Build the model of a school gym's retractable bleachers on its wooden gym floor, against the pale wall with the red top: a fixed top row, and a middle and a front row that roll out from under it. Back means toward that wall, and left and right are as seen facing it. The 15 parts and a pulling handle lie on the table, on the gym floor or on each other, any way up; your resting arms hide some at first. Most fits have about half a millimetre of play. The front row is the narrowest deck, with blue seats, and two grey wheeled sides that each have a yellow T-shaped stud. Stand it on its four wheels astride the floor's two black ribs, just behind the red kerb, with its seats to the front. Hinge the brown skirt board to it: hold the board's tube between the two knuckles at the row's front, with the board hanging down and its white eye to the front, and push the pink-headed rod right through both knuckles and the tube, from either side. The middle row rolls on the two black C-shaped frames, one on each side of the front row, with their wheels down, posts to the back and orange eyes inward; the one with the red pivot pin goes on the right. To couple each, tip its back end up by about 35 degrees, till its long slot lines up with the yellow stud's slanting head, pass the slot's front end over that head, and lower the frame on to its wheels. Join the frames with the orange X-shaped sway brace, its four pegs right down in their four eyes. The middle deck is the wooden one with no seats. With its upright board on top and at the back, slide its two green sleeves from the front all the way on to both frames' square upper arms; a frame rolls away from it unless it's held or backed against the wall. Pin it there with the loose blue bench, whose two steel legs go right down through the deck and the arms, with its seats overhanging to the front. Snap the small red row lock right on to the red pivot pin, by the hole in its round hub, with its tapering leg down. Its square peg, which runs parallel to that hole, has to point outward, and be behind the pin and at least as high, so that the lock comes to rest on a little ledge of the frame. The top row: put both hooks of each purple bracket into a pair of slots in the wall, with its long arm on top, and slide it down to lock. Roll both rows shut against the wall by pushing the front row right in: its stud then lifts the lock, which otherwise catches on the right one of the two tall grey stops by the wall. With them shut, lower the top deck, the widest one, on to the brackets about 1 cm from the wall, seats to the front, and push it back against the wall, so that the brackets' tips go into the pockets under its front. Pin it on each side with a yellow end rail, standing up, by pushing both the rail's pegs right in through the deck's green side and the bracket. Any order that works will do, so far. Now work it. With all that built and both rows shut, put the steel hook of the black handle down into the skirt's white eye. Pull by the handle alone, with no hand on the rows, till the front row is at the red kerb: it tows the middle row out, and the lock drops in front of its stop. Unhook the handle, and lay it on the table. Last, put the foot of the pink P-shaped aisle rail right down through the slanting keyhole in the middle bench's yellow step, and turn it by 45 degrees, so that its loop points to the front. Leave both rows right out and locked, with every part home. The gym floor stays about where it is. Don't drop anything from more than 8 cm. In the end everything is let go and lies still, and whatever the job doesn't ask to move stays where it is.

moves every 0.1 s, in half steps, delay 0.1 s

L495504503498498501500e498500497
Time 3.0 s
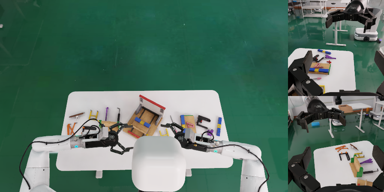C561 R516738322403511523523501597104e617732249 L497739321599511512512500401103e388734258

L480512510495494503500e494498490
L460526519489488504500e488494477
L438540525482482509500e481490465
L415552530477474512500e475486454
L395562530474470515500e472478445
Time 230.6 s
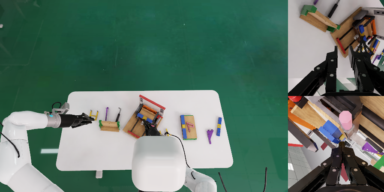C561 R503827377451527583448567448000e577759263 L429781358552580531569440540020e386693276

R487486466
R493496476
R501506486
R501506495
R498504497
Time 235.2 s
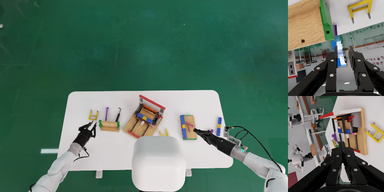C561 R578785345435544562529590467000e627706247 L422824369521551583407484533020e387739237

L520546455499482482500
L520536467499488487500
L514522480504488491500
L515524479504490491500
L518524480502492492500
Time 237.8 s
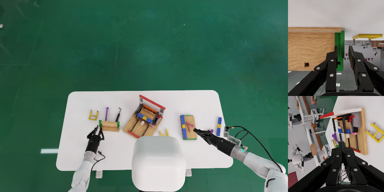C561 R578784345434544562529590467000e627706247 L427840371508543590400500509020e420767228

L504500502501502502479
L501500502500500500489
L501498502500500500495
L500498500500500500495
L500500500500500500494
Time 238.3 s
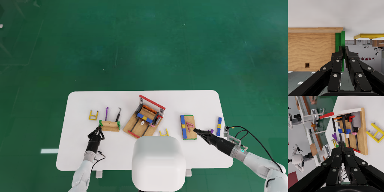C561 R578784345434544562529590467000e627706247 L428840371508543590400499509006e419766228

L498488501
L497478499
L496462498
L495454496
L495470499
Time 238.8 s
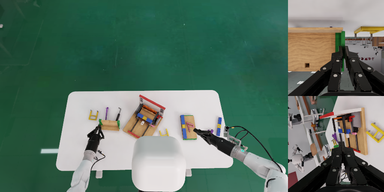C561 R578784345434544562529590467000e627706247 L428833371508543590400500509006e416765227

L493492500
L496504498
hold
hold
hold
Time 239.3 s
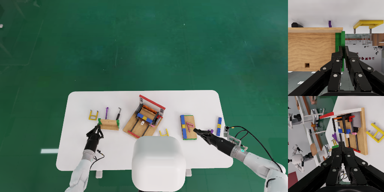C561 R578784345434544562529590467000e627706247 L428832371508543590400499509006e412762226

hold
L502484496502506503494
L503466493504512507494
L502448487508522514494
L501442483507530519494
L510446485507532524494
L519450493508532525494
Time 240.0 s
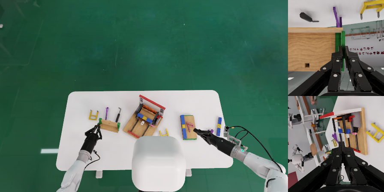C561 R578784345434544562529590467000e627706247 L430820368521539590405487528006e402755225

L532460495508534525494
L536464497510534524494
L533466501510532524494
L535472500510530524494
L533470501511532526494
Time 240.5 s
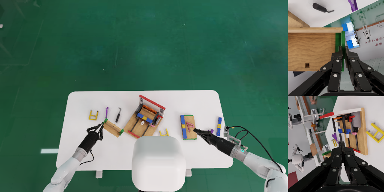C561 R578784345434544562529590467000e627706247 L440812366538539584422465552006e391746230

L534472498511532526494
L532472502511530526494
L533474501511530526494
L535474500513532525494
L535474500514532524494
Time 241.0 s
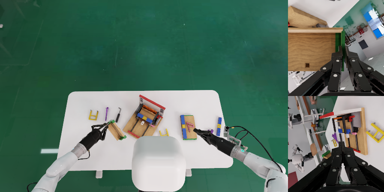C561 R578784345434544562529590467000e627706247 L451807364552542574449446567006e386739238

L538478501512530523494
L539478500512530523494
L540474501514532524494
L539476502514532524494
L542480500515530521494
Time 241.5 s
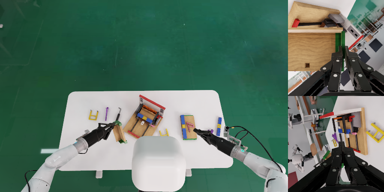C561 R578784345434544562529590467000e627706247 L462805361563548561482432571006e385734248

L543480502515530521494e508496537
L548484499513532522494
L553484499513532522494
L551484500515530521494
L551482500515532521494
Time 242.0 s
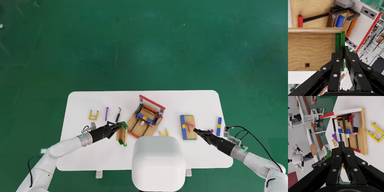C561 R578784345434544562529590467000e627706247 L473803359567555549516425564006e387731258

L551486500515532521494
L550486503515532521494
L551490500515532521494
L551492500516532523494
L551494500516530523494
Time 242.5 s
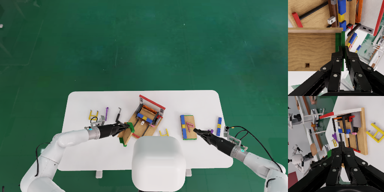C561 R578784345434544562529590467000e627706247 L484804357567565536548425546006e392729271

L553492499515530521494
L551494500513532522494
L550496498514532524494
L549498501516532523494
L548500499516532523494
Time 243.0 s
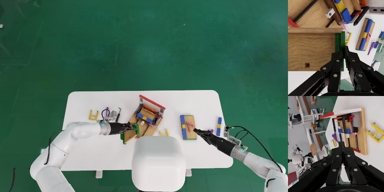C561 R578784345434544562529590467000e627706247 L494805355560575526572435522006e401725284

L544502499514530524494
L544502499516530523494
L543502502516530523494
L538506501517530525494
L535506505518528526494
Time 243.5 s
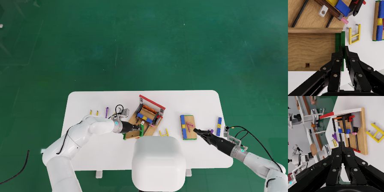C561 R578784345434544562529590467000e627706247 L502809354548585523588452494006e413721295

L534506506517528525494
L534506510517528525494
L529510513518526526494
L533512513520528525494
L538514512519528524494
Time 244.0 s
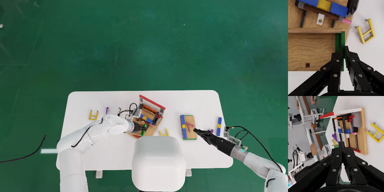C561 R578784345434544562529590467000e627706247 L507813356532591527592477468006e427717303

L539516511516524519494
L537516508513518513494
L531514505511512510494
L525512506510510508494
L519510508507508508494
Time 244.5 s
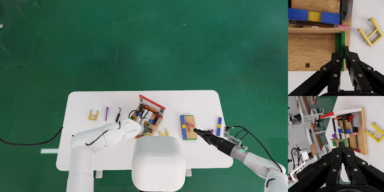C561 R578784345434544562529590467000e627706247 L513817358525591533588493454006e439717305

L516508507506508506494
L516508507506508506494
L510504506504504502494
L510504506504504502494
L510506508507506503494
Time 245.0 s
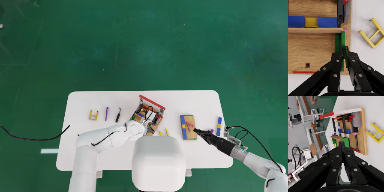C561 R578784345434544562529590467000e627706247 L515819360522591535587498450006e444718306

L510506506505506504494
L508502502
L505498501
L504498502
L502498503
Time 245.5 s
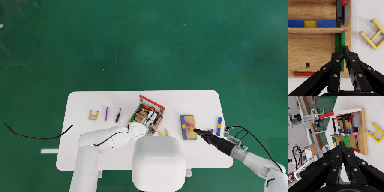C561 R578784345434544562529590467000e627706247 L516819361521591536585501448006e445719306

L504498502
L503498501
L501498502
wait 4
L500496504501498497494
L502494508
L505496509
L508498509
L512498509
L512498509
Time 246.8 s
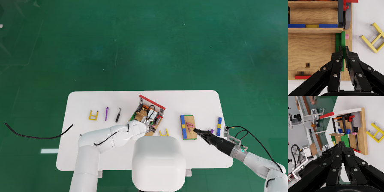C561 R578784345434544562529590467000e627706247 L517819364522590537586500449006e447718306

L511500510
L512500509
L512500509
L512498509
L510498508
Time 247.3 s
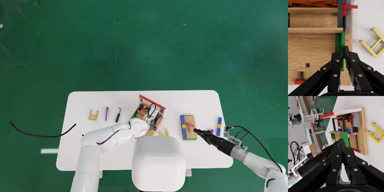C561 R578784345434544562529590467000e627706247 L519819366522590537586500449006e449718306

L510498508
L511498510
L510498508
L512498509
L512500509
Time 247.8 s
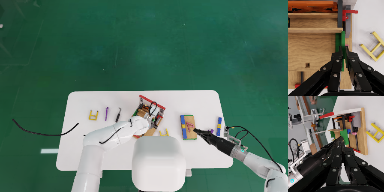C561 R578784345434544562529590467000e627706247 L520819369522590537586500449006e452717306

L511498507
L510498508
L512498512
L512498509
L511498507
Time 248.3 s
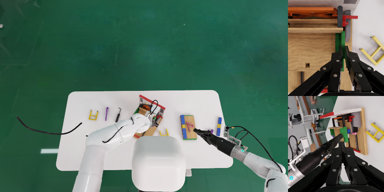C561 R578784345434544562529590467000e627706247 L522819371522590537586500449006e455717306

L511500510
L510498508
L511498507
L512498512
L511498510
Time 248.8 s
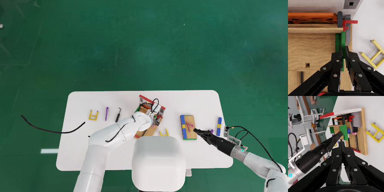C561 R578784345434544562529590467000e627706247 L524819374522590537586500448006e458716306

L511498510
L511498510
L510498508
L511498510
L512498512
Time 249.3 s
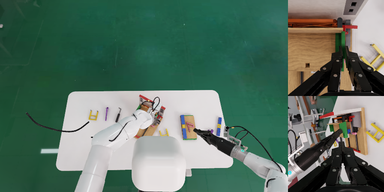C561 R578784345434544562529590467000e627706247 L525819377522591537586500448006e462715306

L510498508
L510498508
L511498510
L512498512
L512498512
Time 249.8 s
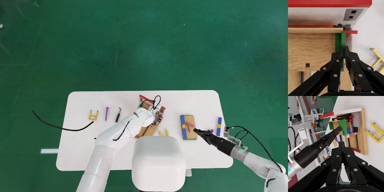C561 R578784345434544562529590467000e627706247 L527819379522591536586500448006e465715305

L509498507
L500500500
hold
hold
hold
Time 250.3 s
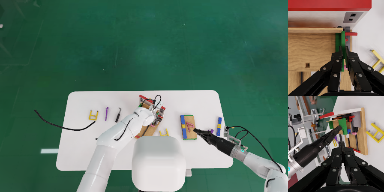C561 R578784345434544562529590467000e627705247 L527819379522590537586500448006e467714305

hold
Le511496498
R508500502499500491500 L500500500498500501514e511496498
R515500502501500483500 L501498502498500501514e511496498
R541502515504500472500 L500498500500500500511
R562512521504500463500 L502498496
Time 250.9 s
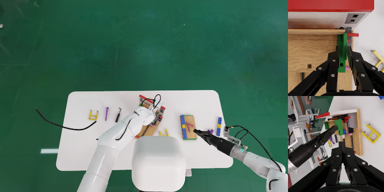C561 R581787344439551560539586466000e628701245 L528818380522590537586500448018e467714305

R569514529504500463514 L492494495
R565512531506500466509 L490486492
R560520530505500469512 L490470492
R558524526503500470506 L488460491
R557528524503498470512 L472454489
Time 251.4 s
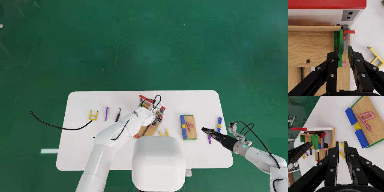C561 R598795349457567561563570467013e629696243 L526814377522591536586500448018e461712306

R552528525503498470509 L460450487500498500500
R553534522501498471513 L442456493495488496500
R551534523502498473509 L437462496492480491500
R550538521502498473513 L431468494491474489500
R547544516500498472509 L431470494490474487500
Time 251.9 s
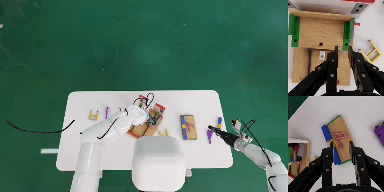C561 R612803355475574562579553469032e628695246 L514804373523591534591492460018e448708308

R546546515500498472506 L431472494487474487500
R545542520501496474500 L428474496487472487500
R545548517500498477500 L430476495489472486500
R547554512499498475500 L430478493489472486500
R541558510499498475500 L428478492487472487500
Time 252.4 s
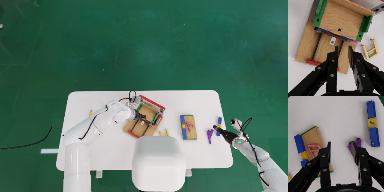C561 R627816359494578563590531470037e626699253 L497798370527592529596476487018e430706306

R538558512499498475500 L429478494487472487500
R535562512499498475500 L430478495489470486500
R532562511500496477500 L430480493489470486500
R528566509498496478500 L429482491487472487500e439482476
R530572503497498476500 L428484489487472487500e442478474
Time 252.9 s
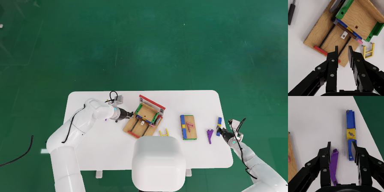C561 R638830362511577563595511471037e621706262 L480794367532591526592464515018e415704300

R515560505498498478500 L428476496489470486500
R503546510498498480500 L428478496489470486500
R494524510499498491500 L429482494489470486500
R488504514 L430482493489470486500
L429484491487470487500
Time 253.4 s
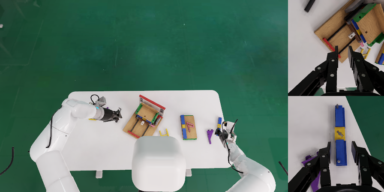C561 R640837364518576563596501472037e617711268 L465789365536590526581456539018e404702294

L430486488487472487500
L431484490489472486500
L431486490488470484500e462482467
L431490490486470485500e465482469
L432486496490472487500
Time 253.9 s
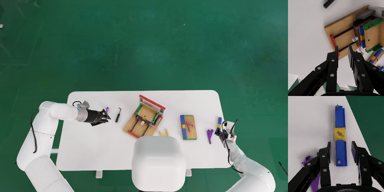C561 R640837363518576563596501471037e617711268 L446787362541588525560454565018e395700287

L459490497495484491500
L467496496496488493500
L472498496496488493500
L469500495496488493500
L476500495497492495500
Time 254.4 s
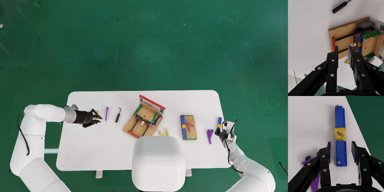C561 R640837363518576563596501471037e617711268 L438786361543586526550453573018e392699284

L482500497498494497500
L490504499e495488496
L493508500e496490498
L491504505
L493506504
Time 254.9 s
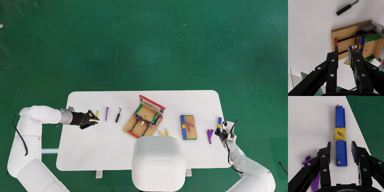C561 R640837364518576563596501472037e617711268 L435788360543586526548453575018e391699282

L493510500
L496506500
hold
L502498503
L502498503
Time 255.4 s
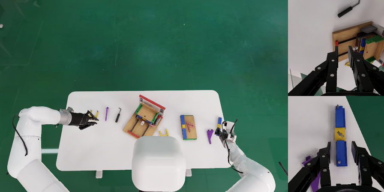C561 R640837364518576563596501472037e617712268 L434790360543586526548454575018e391699282

L504498502
L504498502
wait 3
R505520516
R507540531
R502550520
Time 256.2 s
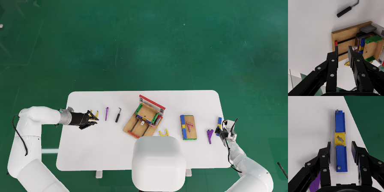C561 R642838369519574564596501471037e615716268 L434790360544586526548453574018e391699282

R495554503
R497538502
R497530499
R496522500
R498518501
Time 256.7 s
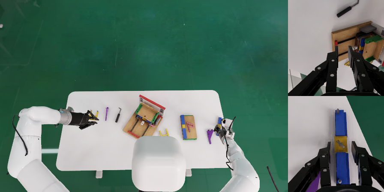C561 R643846371518575563596501471037e610727269 L434789360544586526548453574018e391699282

R497514502
R497510499
R496504500500500500462
R499502498500500500462
R497502499500498500475
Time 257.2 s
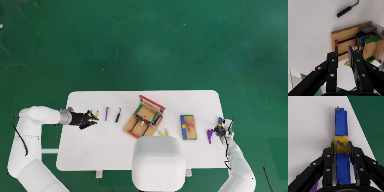C561 R642847372518576563596501471024e608730269 L434789360544586526548453574018e391699282

R497500499500498500477
R501502497500500500477
R501500497500500500477
R502488499
R502476499
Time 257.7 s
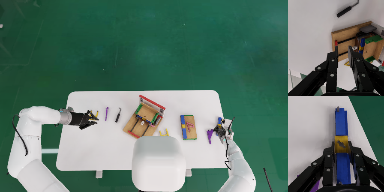C561 R641847371518576562596501472024e610727269 L434789360544586526548453574018e391699282

R505456504
R512438512
R515446517
R512466521
R504486511
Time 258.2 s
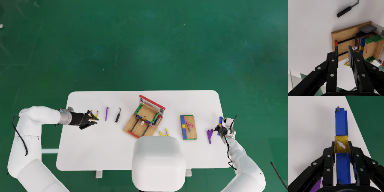C561 R642840371518576563596501472024e613719270 L434789360544586526548453574018e391699282

R503494505
R500494504
R502494503
R502496503
R504498502
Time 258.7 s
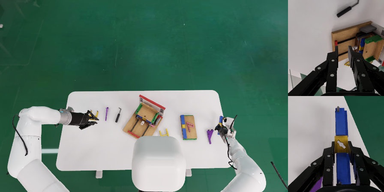C561 R642839371518576563596501472024e613719270 L434789360544586526548453574018e391699282

hold
hold
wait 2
R496498500501496490490 L509492499504506500500
R492496502503492482490 L517484501512514500500
R473482514508488474490 L536478506517518501500
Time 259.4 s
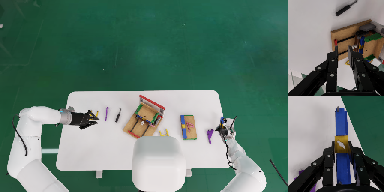C561 R643840369522574563596494474024e611718272 L437787361545585527552450570018e390700281

R466472518512486470490 L553478508520520502500
R454468516511484468490 L562480507520522502507
R452468513511486468490 L558484507517518501507
R449472507509486469490 L561486508515518502513
R443472506509484469490 L565486508515518502510
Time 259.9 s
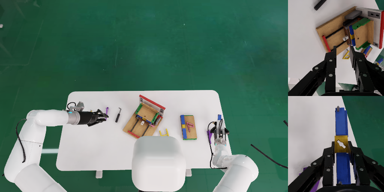C561 R635831371535558574592464485024e603719281 L454781363550580533564440548030e388701279

R440474501508484467490 L568486508517518501514
R440474496508484467490 L568486508517518501510
R435474497508484467490 L567488507515516502514
R435474497507486465490 L570486507514518501510
R432474496507486465490 L570486507514518501514
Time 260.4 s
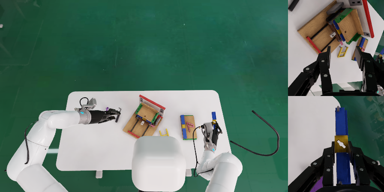C561 R625823371541541582579439491024e592729284 L469777366554576536571436530048e390702281

R429474498508484467490 L570488507514518501510
R433470498508484467490 L573488505513520502514
R434470495508484467490 L572488508513520502510
R432470496508484467490 L573486510514520501506
R430470495507484465490 L572486511514518501500
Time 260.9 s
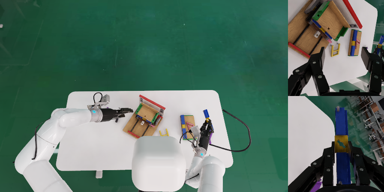C561 R610813371539521590556417495024e581742281 L487773368559572536575434509066e396703287

R430468495508484467490 L571488506514518501500
R431468494508484467490 L575486504514520501500
R460468484510488466490 L573488505514518501500
R469472479507490465490 L574488507516518500500
R451472485507488465490 L574490507519518500500
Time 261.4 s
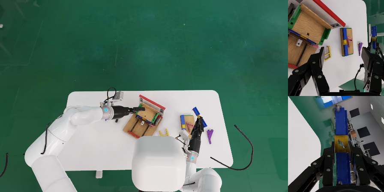C561 R593802371529501596524403493024e580754269 L506769371565567536575435485066e403705293

R449468489508486467490 L573492505517518501500
R447468490508486467490 L573494505520518502500
R445466493508486467490 L572494508520518502500
R445466493509486464490 L575494504520522502500
R443464494510486466490 L576494506519522500500
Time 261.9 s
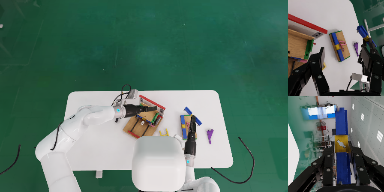C561 R581793370515487598496401488024e579759262 L522767373569562537572441463066e410708297

R443466494508486467490 L560498504516520500500
R444466496508486467490 L545506501513516499500
R451464496510486466490 L522506501506508499500
R453462495509486464490 L508506498
R449462496509486464490
